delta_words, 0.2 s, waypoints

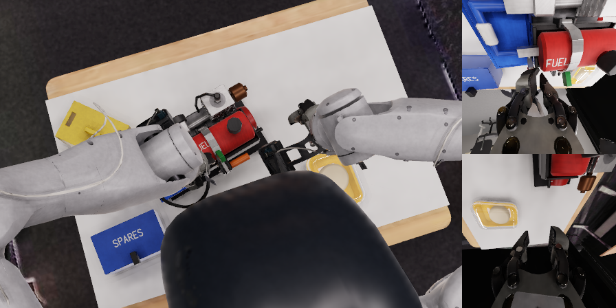R 146 1077 271, -15 96 23, -49 -27 83, 40. L -62 1121 191, 16 98 9, 84 -18 51, 0. Camera 1270, 0 98 20, 100 0 0

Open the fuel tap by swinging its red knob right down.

R up 1 away 1 tipaway 0 open 1 L left 18 down 6 near 9 tipleft 1
